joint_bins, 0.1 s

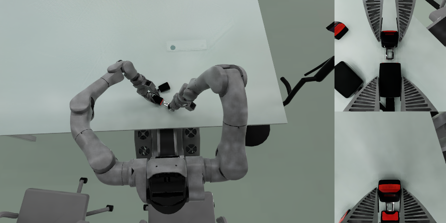R joints 43 -1 -162 -118 -53 4 1, 413 -44 30, 12 23 -97, -88 48 0, 49. L joints 10 41 97 -75 -23 -4 -69, 470 64 25, -24 -44 -86, -88 48 0, 48. Camera -6 -11 1284, 29 0 -96, -3 -100 -1

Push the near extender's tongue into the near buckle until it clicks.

127 128 130 128 130 129 130 10 128 128 128 128 128 128 128 10
